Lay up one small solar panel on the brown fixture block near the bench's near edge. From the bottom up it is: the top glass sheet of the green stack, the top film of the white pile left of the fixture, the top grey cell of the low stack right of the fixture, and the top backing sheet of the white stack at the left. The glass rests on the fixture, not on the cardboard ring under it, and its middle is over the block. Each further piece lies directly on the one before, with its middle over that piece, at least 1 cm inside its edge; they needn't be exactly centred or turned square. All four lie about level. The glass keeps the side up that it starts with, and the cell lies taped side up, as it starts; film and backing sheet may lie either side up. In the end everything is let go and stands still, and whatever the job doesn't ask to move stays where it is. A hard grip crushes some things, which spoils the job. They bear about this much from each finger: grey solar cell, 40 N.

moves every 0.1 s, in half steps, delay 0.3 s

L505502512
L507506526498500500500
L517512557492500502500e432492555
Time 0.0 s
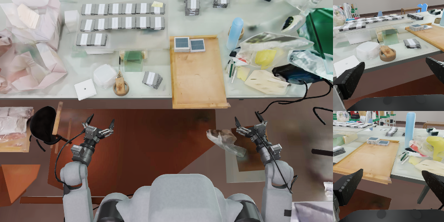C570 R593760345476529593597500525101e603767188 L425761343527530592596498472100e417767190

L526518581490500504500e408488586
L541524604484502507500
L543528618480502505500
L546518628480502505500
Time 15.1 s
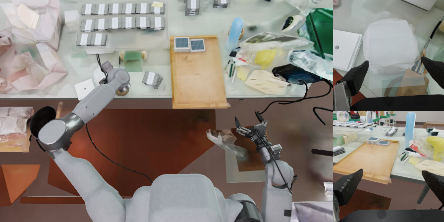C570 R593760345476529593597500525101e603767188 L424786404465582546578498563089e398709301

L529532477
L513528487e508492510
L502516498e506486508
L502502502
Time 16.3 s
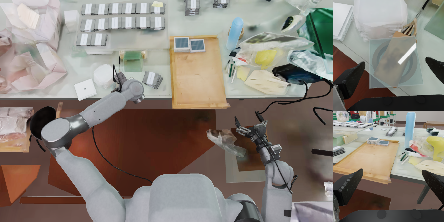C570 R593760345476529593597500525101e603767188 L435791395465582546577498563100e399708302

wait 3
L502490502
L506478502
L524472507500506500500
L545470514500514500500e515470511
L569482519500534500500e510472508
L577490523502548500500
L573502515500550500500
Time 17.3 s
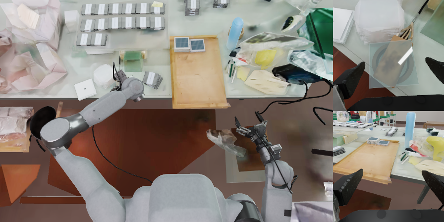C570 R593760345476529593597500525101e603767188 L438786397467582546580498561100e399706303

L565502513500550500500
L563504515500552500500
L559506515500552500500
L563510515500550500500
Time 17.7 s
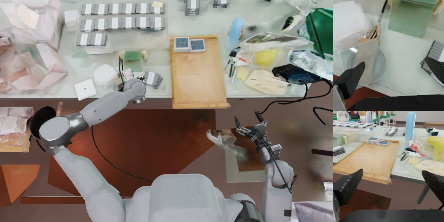C570 R593760345476529593597500525101e603767188 L453785402486582556596497528100e400703303

L563512519500548502500e504510504
L565518521500538502500e519512517
L571526519498528500500
L553522512498514500500
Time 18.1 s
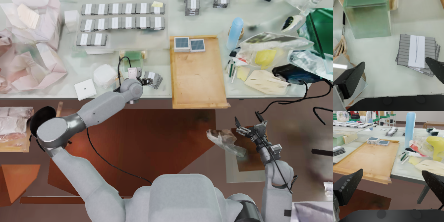C570 R593760345476529593597500525101e603767188 L466786406507581558599498490100e399703302

L530518509
L512510503
L508506500e506494506
L502504498
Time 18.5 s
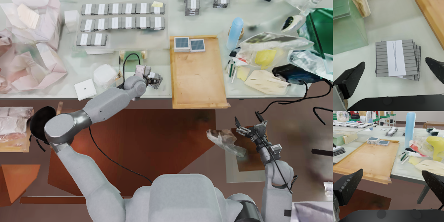C570 R593760345476529593597500525101e603767188 L476790409514582556598498478100e403704306

hold
L504500500
L506500500
L506500500
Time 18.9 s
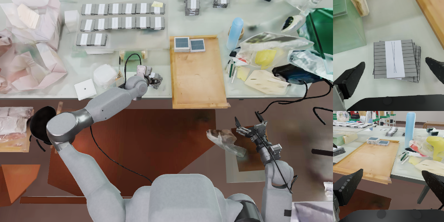C570 R593760345476529593597500525101e603767188 L476790409514582556598498478100e404704307

hold
hold
hold
L500508504500500500489
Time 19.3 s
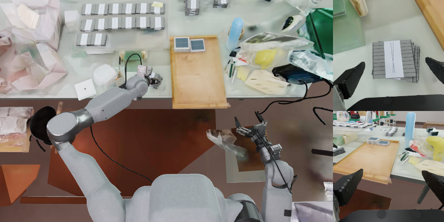C570 R593760345476529593597500525101e603767188 L477790409514582556598498478100e405704307

L498514510500502500489
L498520508500502500491
L496520502
L498514498e506490504
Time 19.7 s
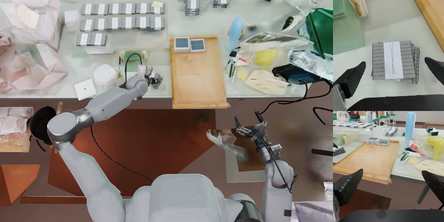C570 R593760345476529593597500525101e603767188 L477791410515581556597497477092e405704307

L498508498e504486504
hold
hold
hold
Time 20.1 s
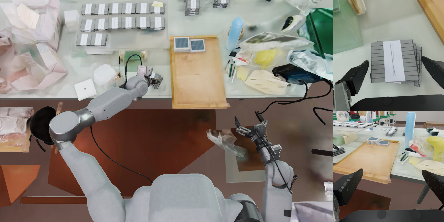C570 R593760345476529593597500525101e603767188 L477794410515582556597497477089e406704308

hold
L500500500500500500486
L500500500500500500486
L500500500500500500490
hold
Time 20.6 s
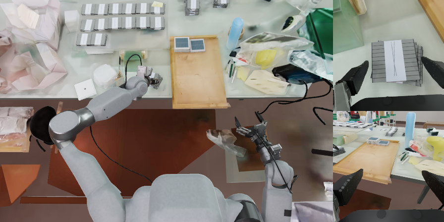C570 R593760345476529593597500525101e603767188 L477794410515582556597497477086e406703308

hold
hold
hold
hold
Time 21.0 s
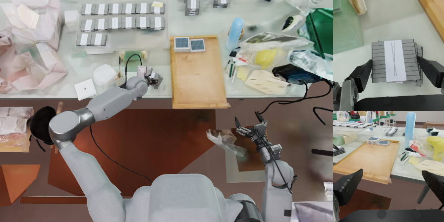C570 R593760345476529593597500525101e603767188 L477793410515582556597497477077e406703308

hold
L500494500
L500490500
L500486500
L500486500
L500490498e502482500
L498496498e502484500
hold
L502502498
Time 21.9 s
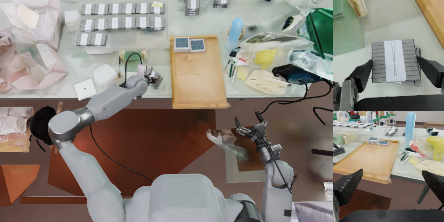C570 R593760345476529593597500525101e603767188 L477791411515582556597497478077e406701308

L504500498
hold
hold
hold
hold
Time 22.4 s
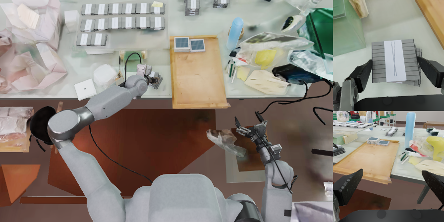C570 R593760345476529593597500525101e603767188 L477791411515582556597497477077e406700308

L488492495
L478484491
L445474484500484500500
L425468477500468500500
L427472475500456500500
L435478477502450500500
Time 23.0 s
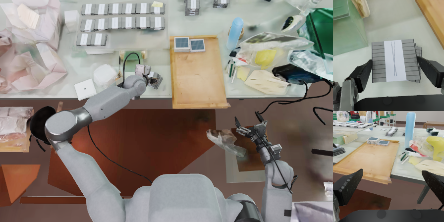C570 R593760345476529593597500525101e603767188 L472788408513582556598498482077e404699306

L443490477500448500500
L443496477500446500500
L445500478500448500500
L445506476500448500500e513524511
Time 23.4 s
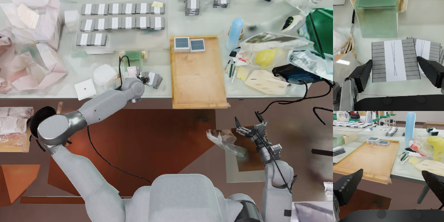C570 R593760345476529593597500525101e603767188 L457784403491582557598498518077e401698303

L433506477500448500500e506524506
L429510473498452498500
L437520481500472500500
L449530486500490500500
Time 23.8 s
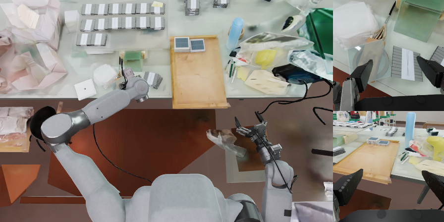C570 R593760345476529593597500525101e603767188 L445784398470581550584498554076e402700305

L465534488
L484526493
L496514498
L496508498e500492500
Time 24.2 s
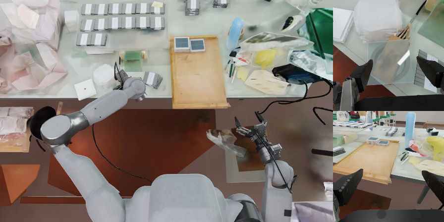C570 R593760345476529593597500525101e603767188 L435788395464582546577498564076e401702304

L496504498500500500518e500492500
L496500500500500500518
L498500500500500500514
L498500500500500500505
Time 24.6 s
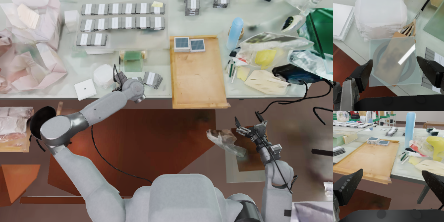C570 R593760345476529593597500525101e603767188 L435789395464582545577498564080e400703303

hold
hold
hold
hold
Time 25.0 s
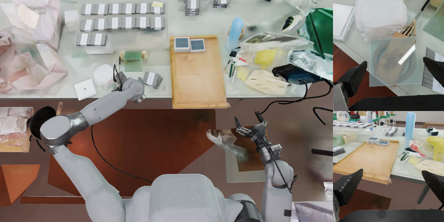C570 R593760345476529593597500525101e603767188 L435789395465582545577498564094e400702303

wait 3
L502488502
L504474502
L514468507496526498500
L525468513492552498500
L521478511492558498500
L525488511492558496500
L522498509492558496500
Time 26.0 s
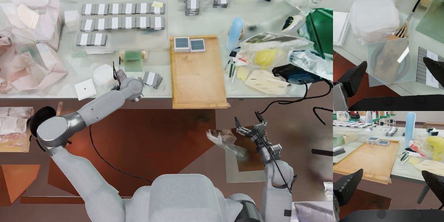C570 R593760345476529593597500525101e603767188 L438785397474584548588499548094e397700300

L517498511492556498500e477502475
L513500511492554498500e485498483
L515498513492556498500
L511498512490556498500
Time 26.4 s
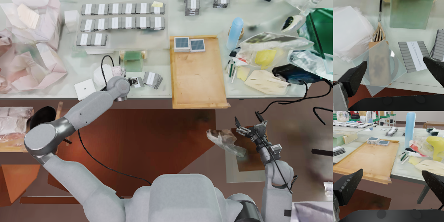C570 R593760345476529593597500525101e603767188 L443783399498587549600499505094e392696294

L507496514492556500500
L501496516492558504500e558422533
L497500516490556502500e558456539
L505498518492558502500
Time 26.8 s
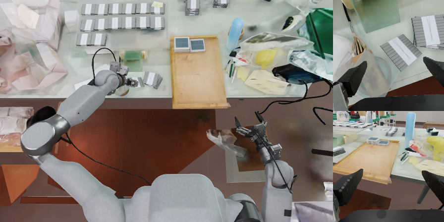C570 R593760345476529593597500525101e603767188 L449783400521589540592495462094e395688295

L505498522492556500500
L511504520492556500500
L511510522492556500500
L515522523494550500500
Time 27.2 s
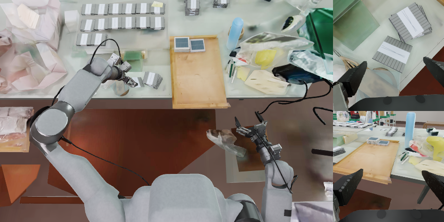C570 R593760345476529593597500525101e603767188 L452782402536591520567490426094e407682304

L515532527496544502500
L509536518496524502500
L501534516
L494518506
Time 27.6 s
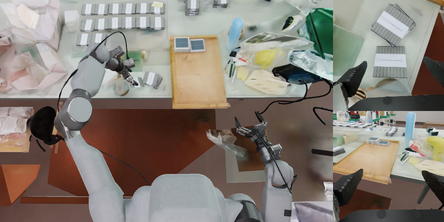C570 R593760345476529593597500525101e603767188 L457785405541591500533485407094e421689315

L502508502
L506502502
L506502502
L506502500
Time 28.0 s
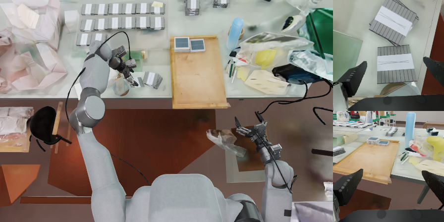C570 R593760345476529593597500525101e603767188 L456789407540592499532485407094e428696319

L504502500
L504502500
L504502500
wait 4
L498508498
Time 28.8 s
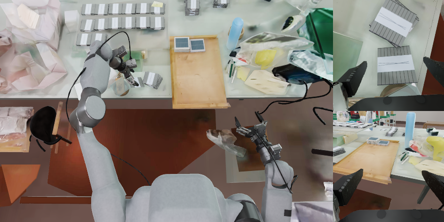C570 R593760345476529593597500525101e603767188 L457789407540592499532485406094e428696319

L496516494500500502500
L492524490498500504500
L487526489496502506500
L488520493498500506500
L494512494
L494504498
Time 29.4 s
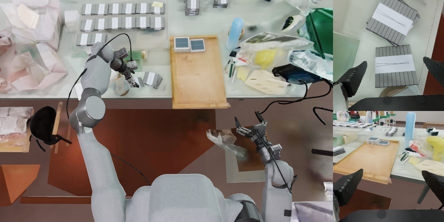C570 R593760345476529593597500525101e603767188 L456793406538592498531485406094e428697319

L490498500
L492498502
L492498500
L492498502
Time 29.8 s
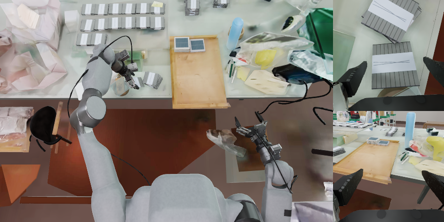C570 R593760345476529593597500525101e603767188 L457795405537593497531485406094e428697319

L492498502
L494498502
L496498500
hold
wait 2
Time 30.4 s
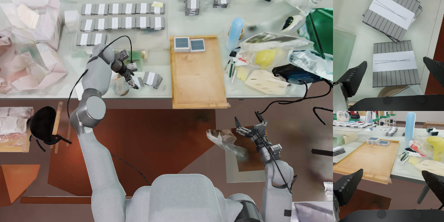C570 R593760345476529593597500525101e603767188 L456795405537593498532485406094e428697319

hold
L500500500500500500474
L500500500500500500474
L500500500500500500481
L500500500500500500494
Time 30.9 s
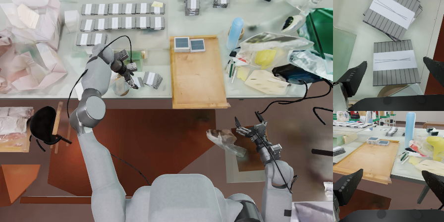C570 R593760345476529593597500525101e603767188 L456795405537593498532485406088e428697319

hold
hold
hold
hold
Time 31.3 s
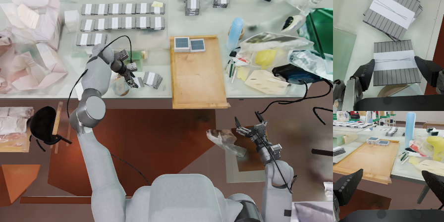C570 R593760345476529593597500525101e603767188 L456795405537593498532485406070e427697319

hold
L496492498
L490484496
L486476495
L486474495
L494484496
L500494498
L502502496
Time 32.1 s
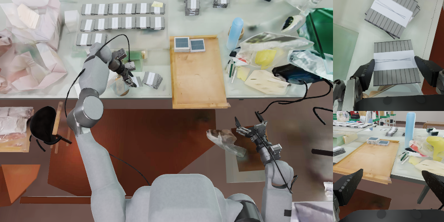C570 R593760345476529593597500525101e603767188 L453791405537593498532485406070e426695318

hold
hold
hold
hold
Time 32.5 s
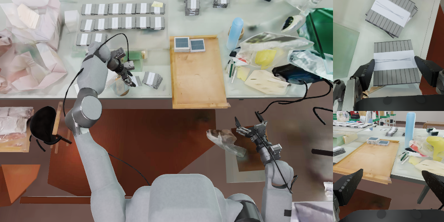C570 R593760345476529593597500525101e603767188 L453790404537593498532485406070e423693316

L494490498502498498493
L488478497504494496493
L474468491515482483494
L467466487525472473505
L461478472525468469500
L475486471527470469500
L473496469525470469500
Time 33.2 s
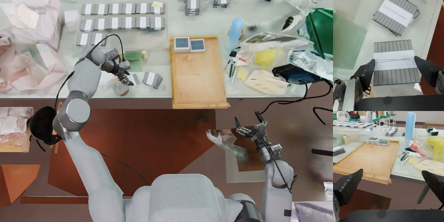C570 R593760345476529593597500525101e603767188 L445785404545589514543492410069e411689308

L465502470525470469500e405544392
L471518473513484481500e443542432
L481532475502496492500
L496524492
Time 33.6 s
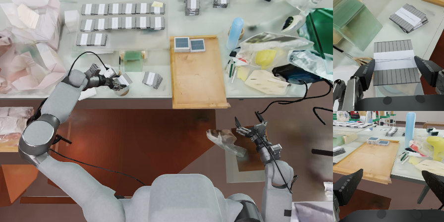C570 R593760345476529593597500525101e603767188 L436783400555572542562498422069e390689289

L494520498
L498512500
L502504500
L502500502500500500522
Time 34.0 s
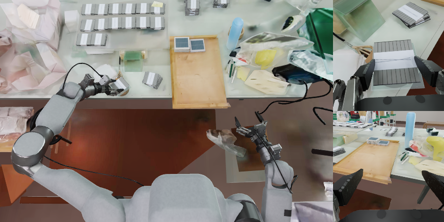C570 R593760345476529593597500525101e603767188 L434789397557570543563497423069e384694283

L502500502500500500522
L502500502502500500517
L502500502500500500505
hold
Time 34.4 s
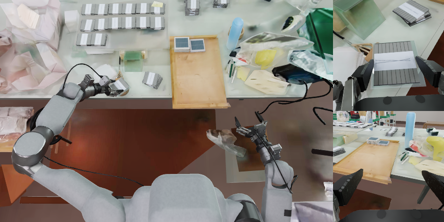C570 R593760345476529593597500525101e603767188 L433789397557570543563497423085e384694283

hold
hold
hold
hold
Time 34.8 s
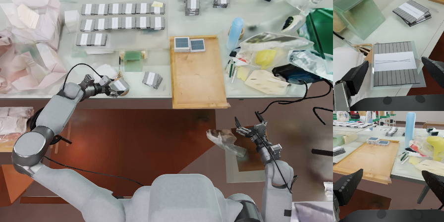C570 R593760345476529593597500525101e603767188 L434789397557570543563497423090e384694283

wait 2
L498488500500500500511
L494476500500500500511
L470468501500490500508
L448470500498480502500
L432482499496462502500
L428490501494450502500
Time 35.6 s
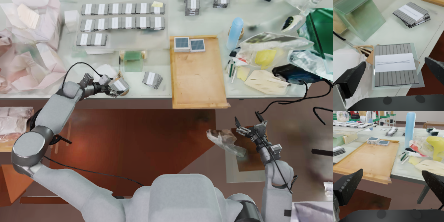C570 R593760345476529593597500525101e603767188 L432786397555571544565496424099e383693281

L436498493492448500500e471518441
L444494497494450500500e476520453
L452494496494448500500
L452500494492448502500
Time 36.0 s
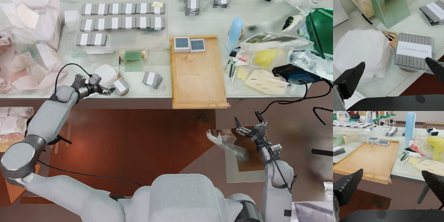C570 R593760345476529593597500525101e603767188 L416784397536574557587495451100e379693272

L452498494492450502500
L448496496494450502500
L442498497494448502500
L440500497492448502500
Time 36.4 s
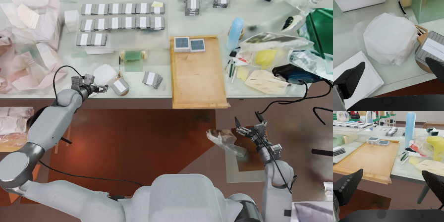C570 R593760345476529593597500525101e603767188 L404784397511578562599495488100e376695268

L442504501492456502500
L438508503494460502500
L446526500496474502500
L460540500498488502500
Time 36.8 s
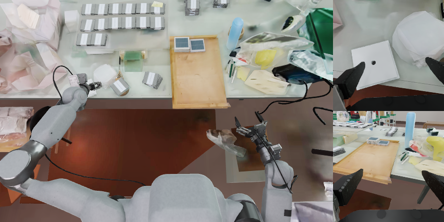C570 R593760345476529593597500525101e603767188 L392784396488581558597496525100e377695270

L476542497
L488536495
L496518498
L498508498
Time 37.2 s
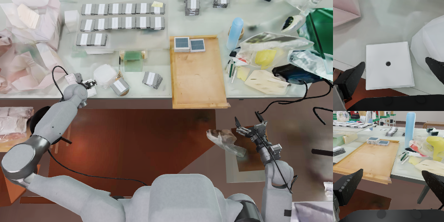C570 R593760345476529593597500525101e603767188 L384790396481582554593497537100e379696274

hold
hold
hold
hold
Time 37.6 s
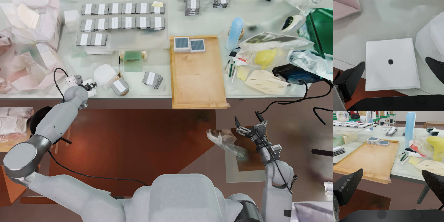C570 R593760345476529593597500525101e603767188 L384792396481582554593497537100e379697275

L492512500
L486524503
L488526499
L492522498
L498510500
L498504500
hold
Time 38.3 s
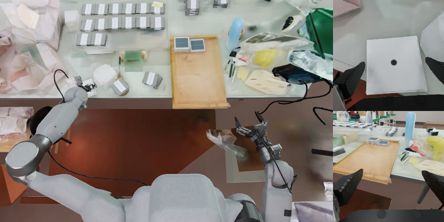C570 R593760345476529593597500525101e603767188 L382796396480582554593497537100e380698276

hold
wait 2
L500500500500500500488
L500500500500500500488
L500500500500500500491
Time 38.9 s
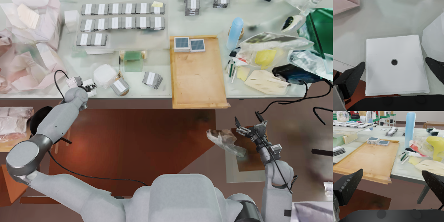C570 R593760345476529593597500525101e603767188 L382797396480582554593498537100e380698276

hold
hold
hold
hold
